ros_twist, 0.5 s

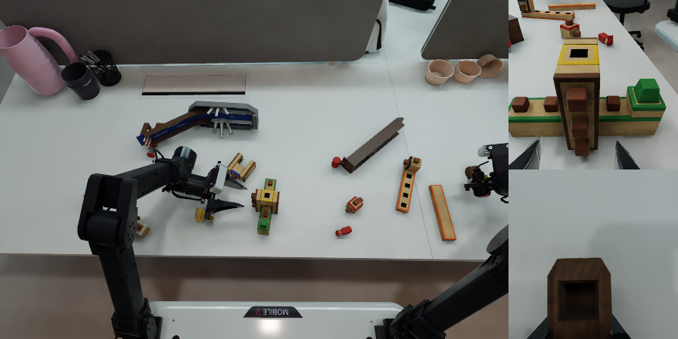R 376 -576 50, 47 5 -88, 9 -100 0, 38. L 331 81 65, -15 -95 -27, -99 16 -2, 49. Camera 2 7 865, 46 4 -89, 1 -100 -4

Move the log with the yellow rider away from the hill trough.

right_twist: {linear: {x: -0.089, y: -0.018, z: -0.007}, angular: {x: 0.01, y: 0.01, z: -0.04}}
right_gripper: {position: 0.000}
left_twist: {linear: {x: 0.000, y: 0.000, z: 0.000}, angular: {x: 0.00, y: 0.00, z: 0.00}}
left_gripper: {position: 0.049}
